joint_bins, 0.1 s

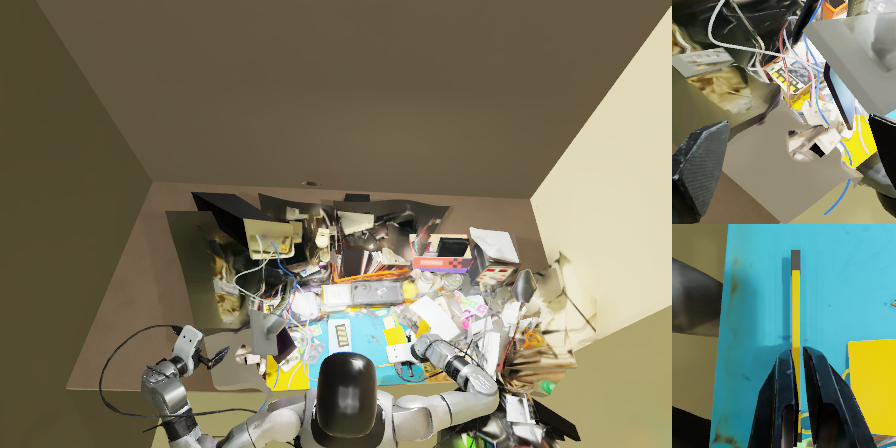R joints -37 -74 61 -13 16 6 52, 187 -150 27, -11 44 -89, 98 22 -1, 5. L joints 56 69 89 -2 -47 43 -83, 157 355 258, 70 -40 -59, -45 -89 6, 82. Camera -93 21 1229, 55 3 -84, 6 -100 0

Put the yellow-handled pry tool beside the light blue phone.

128 128 128 128 128 128 128 0 128 128 128 128 128 128 128 255
